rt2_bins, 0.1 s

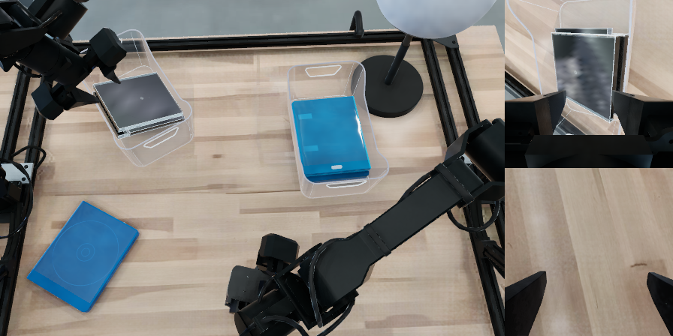R -208 -9 53, 11 45 -89, 97 -25 0, 71. L 172 253 130, 19 -34 -92, -46 80 -39, 53. Camera -309 -14 808, 41 -1 -91, -4 -100 -1

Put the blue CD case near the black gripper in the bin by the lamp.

0 128 128 128 128 128 128 30 128 128 128 128 128 128 82
